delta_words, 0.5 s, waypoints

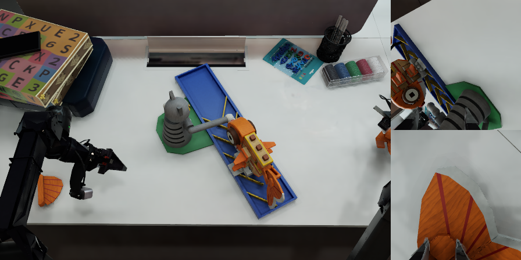R 558 874 441, 16 97 20, 65 5 -75, 21. L -211 771 304, 66 75 -3, -70 63 34, 36. Camera 938, -2 88 47, 100 2 0

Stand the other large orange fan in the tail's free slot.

R left 30 up 14 away 11 tipaway 0 close 21 L right 16 down 8 tipnear 1 cw 2 tipright 2 close 9
